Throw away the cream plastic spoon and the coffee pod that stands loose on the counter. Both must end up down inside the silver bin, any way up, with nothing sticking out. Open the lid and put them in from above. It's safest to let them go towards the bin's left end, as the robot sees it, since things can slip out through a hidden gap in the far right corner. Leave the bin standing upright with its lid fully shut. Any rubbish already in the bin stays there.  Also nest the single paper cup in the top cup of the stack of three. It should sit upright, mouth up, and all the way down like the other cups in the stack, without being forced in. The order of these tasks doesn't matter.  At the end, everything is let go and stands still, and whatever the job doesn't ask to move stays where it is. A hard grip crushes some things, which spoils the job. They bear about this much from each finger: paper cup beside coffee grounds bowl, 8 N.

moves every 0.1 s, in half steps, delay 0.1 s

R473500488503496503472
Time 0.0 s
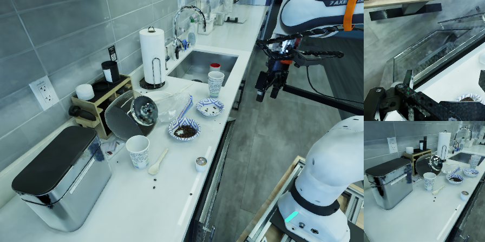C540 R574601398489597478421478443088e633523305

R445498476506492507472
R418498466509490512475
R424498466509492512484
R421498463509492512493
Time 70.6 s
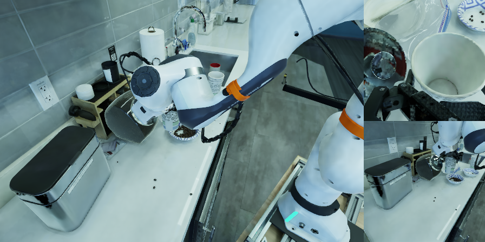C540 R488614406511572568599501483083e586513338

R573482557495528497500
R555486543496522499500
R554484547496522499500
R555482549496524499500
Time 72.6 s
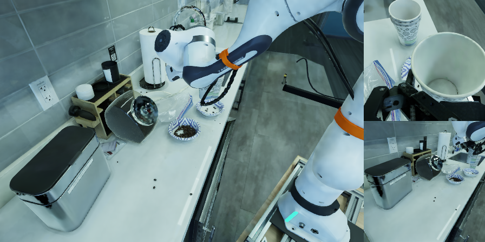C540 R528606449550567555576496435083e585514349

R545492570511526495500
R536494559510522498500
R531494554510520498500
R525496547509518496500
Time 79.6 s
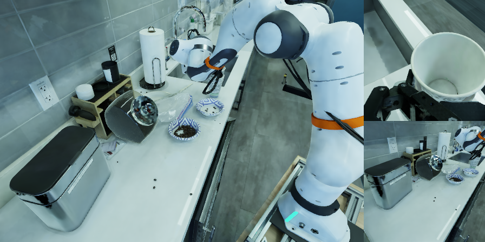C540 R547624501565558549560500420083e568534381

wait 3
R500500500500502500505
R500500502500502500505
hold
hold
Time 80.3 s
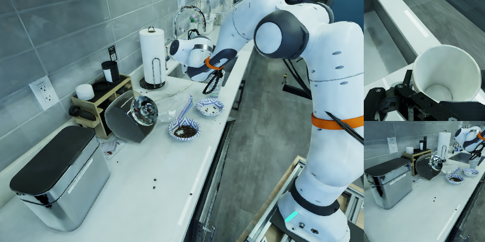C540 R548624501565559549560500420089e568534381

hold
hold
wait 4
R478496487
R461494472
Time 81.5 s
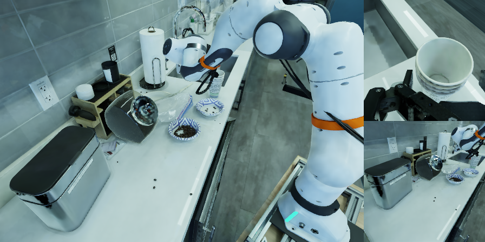C540 R539621496565558549560500420089e566534379

R438420447
R470452468
R495482489
R508502500493498497500
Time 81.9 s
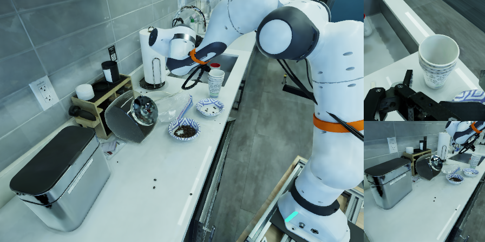C540 R528609488565558549559503419089e565531374

R509506502493498497500
R506506501493498497500
R504504499
hold
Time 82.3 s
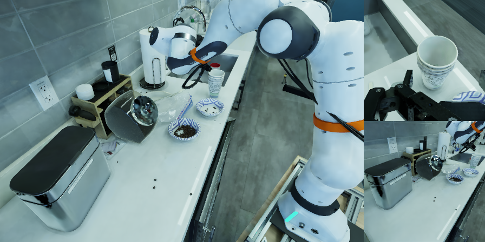C540 R530609488565558548559500419089e565531374

hold
hold
hold
hold
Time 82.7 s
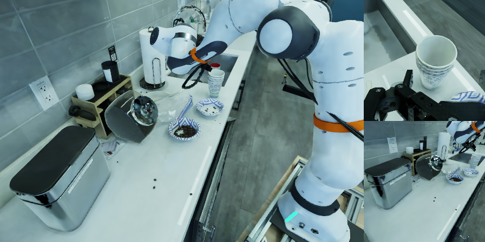C540 R530609488565559548560499420089e565531374

hold
hold
hold
hold
hold
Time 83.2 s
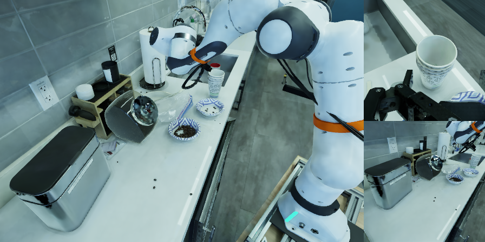C540 R530609488565558548560499420089e565531374

hold
hold
hold
hold
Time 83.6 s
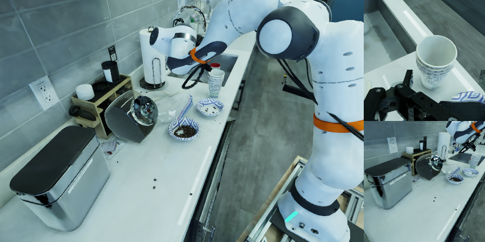C540 R530609488566558548560499420089e565531374

hold
hold
hold
hold
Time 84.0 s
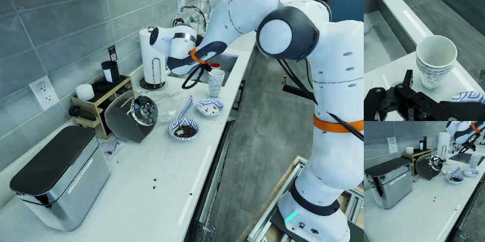C540 R530609488566558548560499420089e565531374

hold
hold
hold
hold
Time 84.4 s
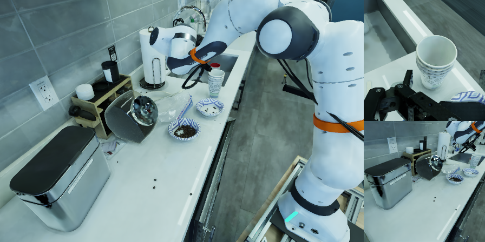C540 R530609488566558548560499420089e565531374

done
